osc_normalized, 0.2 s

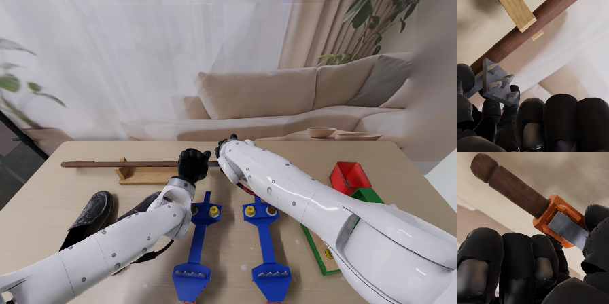R 632 3 75, 2 20 -98, -100 1 -2, 33, tips -17 -127 203, 5 -170 205, -4 -124 120, -5 -129 104, 21 -117 96. L 603 89 110, 55 -25 -80, 82 0 57, 46, tips -28 130 205, -4 180 198, -4 128 108, 4 136 94, 15 128 80. Camera 161 -10 622, 70 1 -72, 0 -100 -1

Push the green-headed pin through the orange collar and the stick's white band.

[0.000, 0.000, 0.000, 0.000, 0.000, 0.000, 1.00, 0.000, 0.000, 0.000, 0.000, 0.000, 0.000, 0.000, 0.000, 0.000, 0.000, 0.000, 0.000, 0.000, 0.000, 0.000, -0.001, 0.003, -0.001, -0.004, 0.002, -0.002, 0.27, 0.025, 0.020, -0.002, 0.018, -0.025, -0.012, 0.000, 0.000, 0.000, 0.000, 0.000, 0.000, 0.000, 0.000, 0.000]
